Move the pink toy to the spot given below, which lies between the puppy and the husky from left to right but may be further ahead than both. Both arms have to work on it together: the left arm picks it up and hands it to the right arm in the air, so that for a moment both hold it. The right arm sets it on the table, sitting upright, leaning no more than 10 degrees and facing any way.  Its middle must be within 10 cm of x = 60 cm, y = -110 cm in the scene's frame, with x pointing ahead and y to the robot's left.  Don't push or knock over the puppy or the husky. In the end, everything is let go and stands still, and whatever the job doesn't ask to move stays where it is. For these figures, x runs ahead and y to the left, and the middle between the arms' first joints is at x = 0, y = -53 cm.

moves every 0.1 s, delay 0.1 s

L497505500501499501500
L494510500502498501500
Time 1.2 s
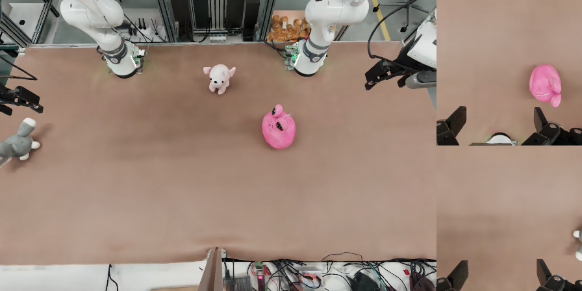C569 R355643332499600503400499491084e359592447 L614635347504600504400505493083e622590460

L486522501505496502500
L478533501507494504500
L477531500507494504500
L475535500507493504500
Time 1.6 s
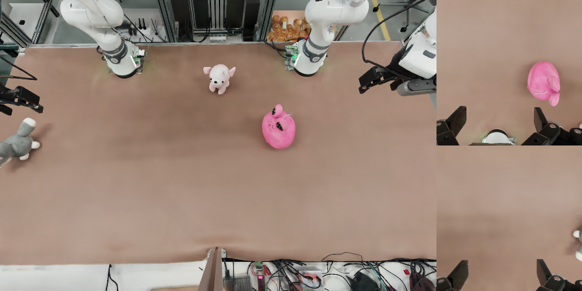C569 R355643332499600503400499491084e359592447 L611641347503600509401504490083e621591458

L473535499507492505500
L470538500508491505500
L476529500506493504500
L476530499506493504500
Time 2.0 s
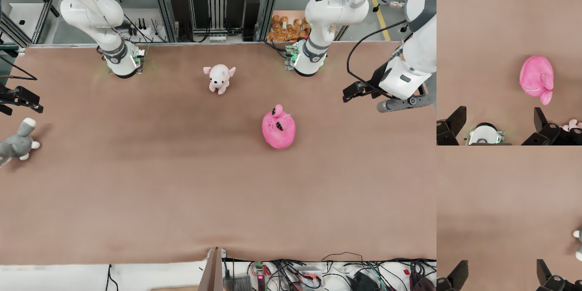C569 R355643332499600503400499491084e359592447 L604652347498598518401501484083e621592454

L475531499506493504500
L472535500507492505500
L477528500506493504500
L476530500506493504500
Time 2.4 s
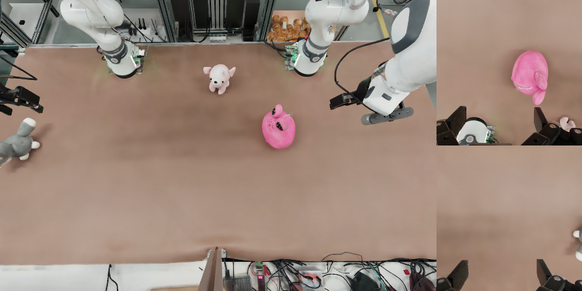C569 R355643332499600503400499491084e359592447 L598662348494597525402499478083e620593449

L474532500507492504500
L471536500507491505500
L476528500506493504500
L476530500506493504500
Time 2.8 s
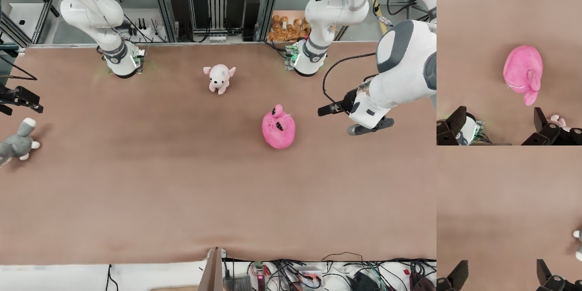C569 R355643332499600503400499491084e359592447 L592672348489594531404498472083e620594444

L474531500507492504500
L471535500508491504500
L476528499506493503500
L475530499506493503500
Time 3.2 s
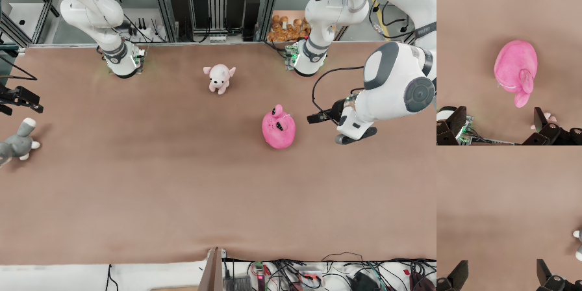C569 R355643332499600503400499491084e359592447 L586682348483591538406497466083e619596438

L474531499507492504500
L472533500507491504500
L477527500506493504500
L479525499505493503500
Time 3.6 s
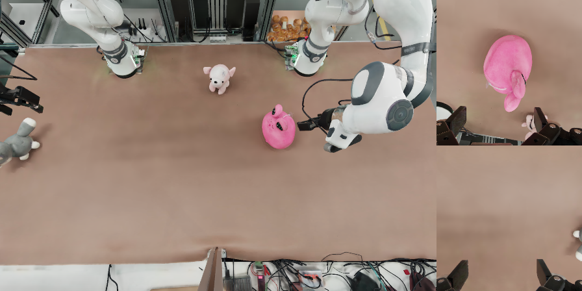C569 R355643332499600503400499491084e359592447 L580691348478588543408497460083e618599432

L481520499505494503500
L482517499504494502500
L483515499504495502500
L484512499503495502500
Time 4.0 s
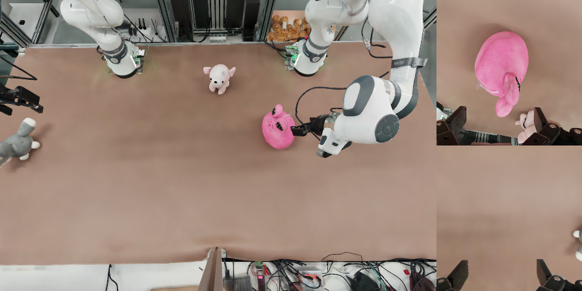C569 R355643332499600503400499491084e359592447 L576699349474585546410497456083e618602428

L486509499502496502500
L488505498501496501500
L489504498501497501500
L489504498502497501500
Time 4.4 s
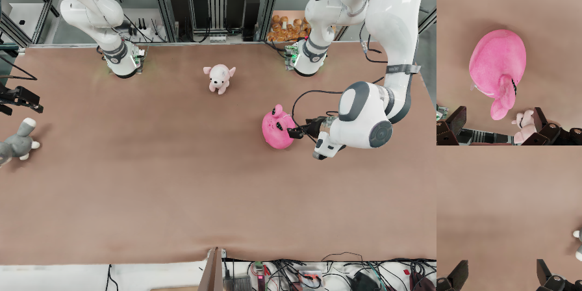C569 R355643332499600503400499491084e359592447 L574702349472583548411497454083e617603426

L488506498502496501500
L488507498502496501500
L489505497501497501500
L491502497
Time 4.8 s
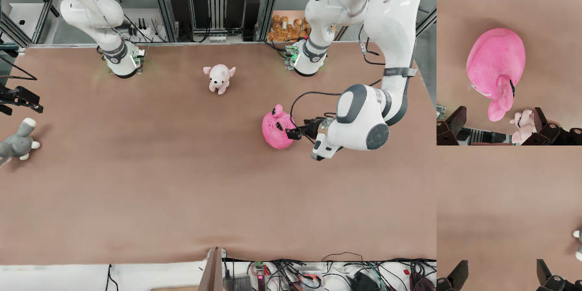C569 R355643332499600503400499491084e359592447 L572704349471582549412497453083e617604425

L492499497
L493498497
L493497497
L494498497
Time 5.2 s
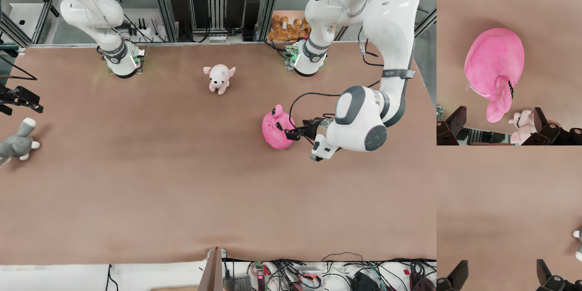C569 R355643332499600503400499491084e359592447 L572705349470582549412497452083e617604424

L495498497
L495498497
L495498498
L495498498
L496498498
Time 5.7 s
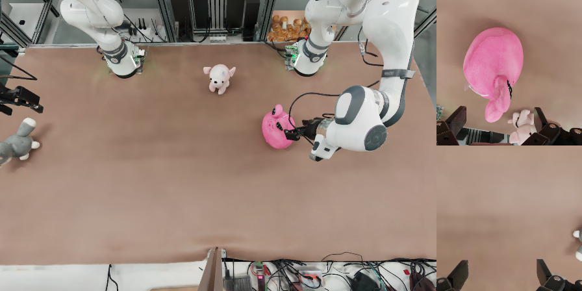C569 R355643332499600503400499491084e359592447 L571705349470582549413497452083e617604424

L497498498
L498498498
L498498498
L498498498
L498498498
L498499499
hold
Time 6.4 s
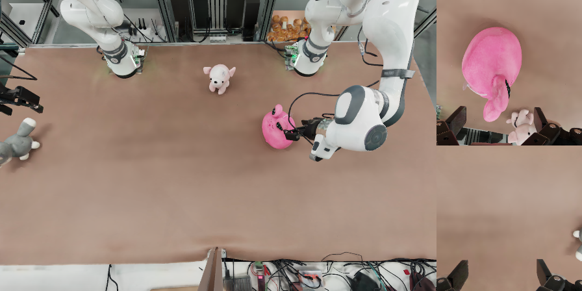C569 R355643332499600503400499491084e359592447 L570704348469582548413497451083e617604424

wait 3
L499506503
L498512507
L496525516
L494533522
L495531524
